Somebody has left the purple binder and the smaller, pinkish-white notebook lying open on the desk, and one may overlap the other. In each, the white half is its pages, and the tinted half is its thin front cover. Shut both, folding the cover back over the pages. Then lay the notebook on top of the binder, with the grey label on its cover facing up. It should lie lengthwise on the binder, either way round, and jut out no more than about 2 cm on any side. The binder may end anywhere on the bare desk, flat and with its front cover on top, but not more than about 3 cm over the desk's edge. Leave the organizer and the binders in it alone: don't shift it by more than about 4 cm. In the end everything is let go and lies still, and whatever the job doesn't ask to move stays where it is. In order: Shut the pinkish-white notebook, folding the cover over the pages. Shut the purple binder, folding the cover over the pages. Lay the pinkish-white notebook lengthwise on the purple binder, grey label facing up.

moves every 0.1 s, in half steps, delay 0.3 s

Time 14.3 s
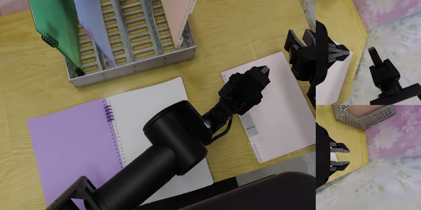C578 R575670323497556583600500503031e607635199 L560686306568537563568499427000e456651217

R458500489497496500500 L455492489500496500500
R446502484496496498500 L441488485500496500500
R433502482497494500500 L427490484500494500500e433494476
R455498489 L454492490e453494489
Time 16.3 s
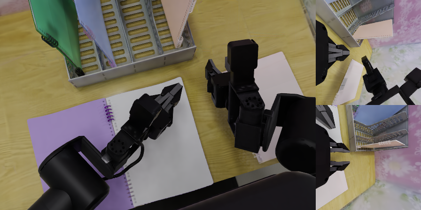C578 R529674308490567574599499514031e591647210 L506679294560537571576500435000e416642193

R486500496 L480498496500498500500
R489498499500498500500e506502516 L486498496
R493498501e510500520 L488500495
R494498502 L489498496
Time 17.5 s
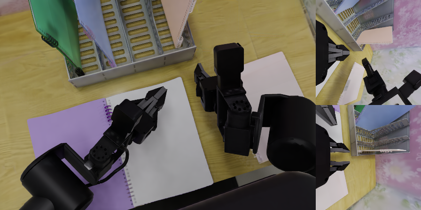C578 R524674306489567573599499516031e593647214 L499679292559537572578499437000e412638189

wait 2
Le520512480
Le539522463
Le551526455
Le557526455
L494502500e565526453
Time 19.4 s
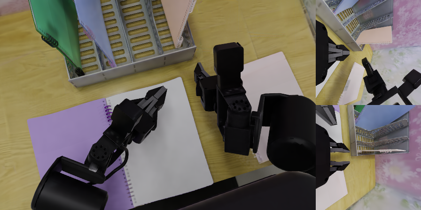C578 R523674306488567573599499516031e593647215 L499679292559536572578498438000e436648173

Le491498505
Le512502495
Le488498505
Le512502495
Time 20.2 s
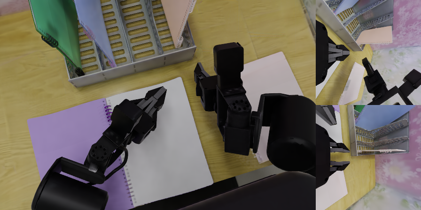C578 R523674306488567573599499516031e593647215 L499679292558537572578498438000e437648172

Le488498505
Le512502495
Le490498506
Le512502495
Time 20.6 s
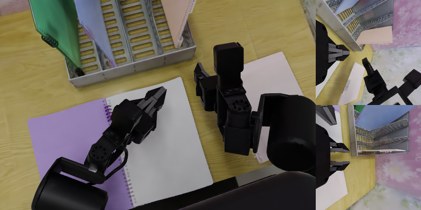C578 R523674306488567573599499516031e593647215 L499679292558537572578498438000e437648172

Le490498506
Le512502495
Le490498506
Le512502495
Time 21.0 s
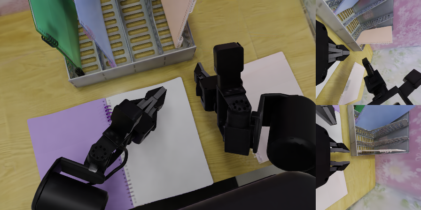C578 R523674306488567573599499516031e593647215 L499679292558537572578498438000e437648172

Le488498505
Le512502495
Le488498505
Le510502496
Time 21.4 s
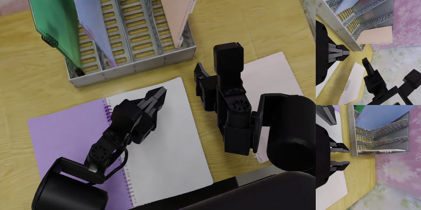C578 R523674306488567573599499516031e593647215 L499679292558537572578498438000e437648172

Le490498506
Le512502495
Le488498505
Le512502495
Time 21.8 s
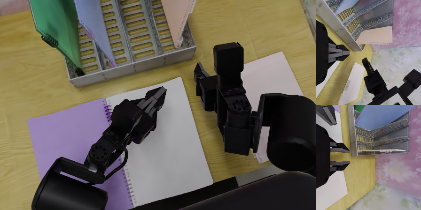C578 R523674306488567573599499516031e593647215 L498679292559537572578499437000e437648172

Le491498505
Le512502495
Le488498505
Le510502496
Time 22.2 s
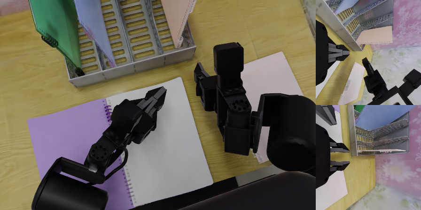C578 R523674306488567573599499516031e593647215 L499679292558537572578498438000e437648172

Le490498506
Le512502495
Le490498506
Le512502495
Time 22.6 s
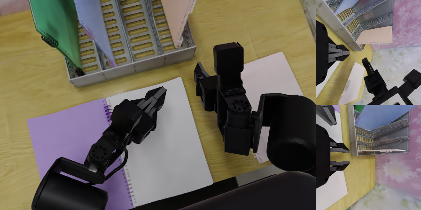C578 R523674306488567573599499516031e593647215 L498679292559537572578499437000e437648172

Le490498506
Le510502496
Le488498505
Le512502495
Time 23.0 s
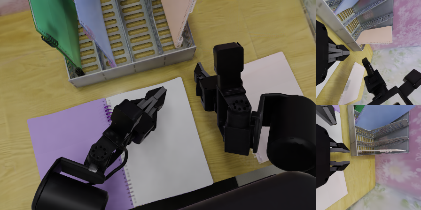C578 R523674306488567573599499516031e593647215 L499679292558537572578498438000e437648172

Le491498505
Le512502495
Le488498505
Le510502496
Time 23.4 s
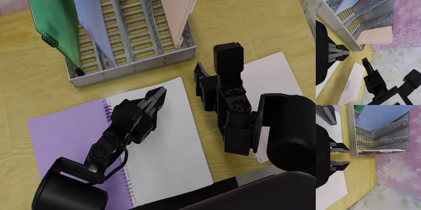C578 R523674306488567573599499516031e593647215 L498679292559537572578499437000e437648172

Le490498506
Le512502495
Le490498506
hold
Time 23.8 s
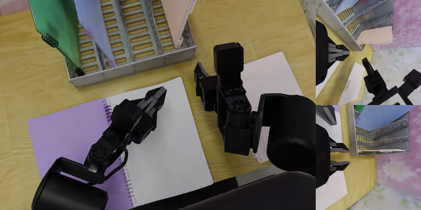C578 R523674306488567573599499516031e593647215 L499679292558537572578498438000e437648172

hold
hold
hold
hold
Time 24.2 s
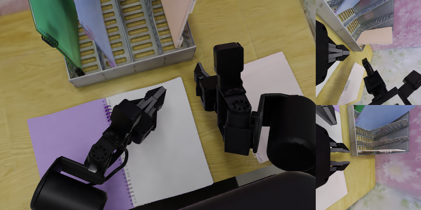C578 R523674306488567573599499516031e593647215 L498679292559537572578499437000e435647173

hold
R482500492497498500500 L474500491
R463500485 L446502484500498500500
R446500478497496500500 L429506480500494503500
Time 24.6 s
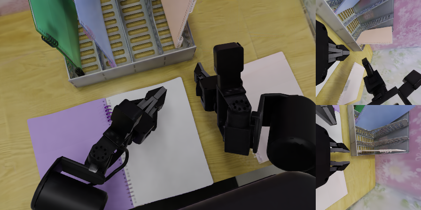C578 R523674306488567573599499516031e592647215 L498679292559537572578499437000e435647172

R442502477496496498500 L428506478
R442502477496496501500e468512518 L430504479500496500500
R442502477496496501500e472510519 L429506480
R442504477496496498500 L428508478499496501500
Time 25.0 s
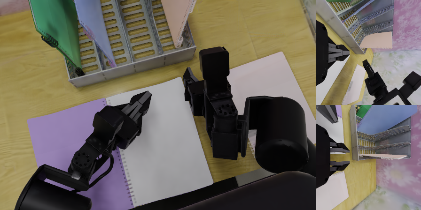C578 R516674303488569571598499518031e587649216 L488679289557537573579500438000e430644168

R439502476497496500500 L428508478499494501500
R442504477497496500500 L430506479
R442506477496494501500 L428508478499496501500
R443506475497494500500 L426508480
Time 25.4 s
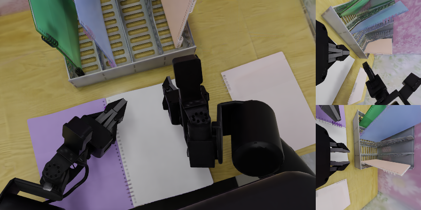C578 R503675297487571569598499520031e579651218 L472680285555536575581499441000e424637162

R445508477496496498500 L429508477499496501500
R442510474e467504513 L428506478499494501500
R445508477497496500500e469502516 L430506479
R443510475497494500500 L428506478500496500500
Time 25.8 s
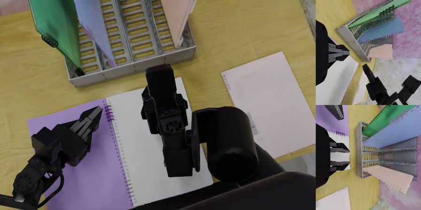C578 R492677292485573566597499523031e571653219 L458681280554537576582499442000e420632158

R443512475497496500500 L426506480499494501500
R445514474496496498500 L428508478499494501500
R446514475 L430506479
R450512480496498501500 L435506480500496503500
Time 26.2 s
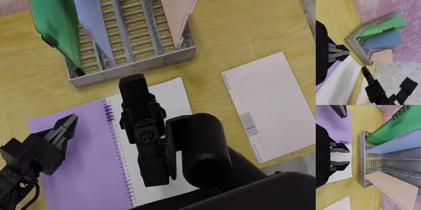C578 R480679287483575564597499526031e564653221 L444681276551537578584499445000e418628154

R457512482 L444504485
R465508488499496499500 L457504487500496500500
R479504492 L472502493
R486502496 L479502494
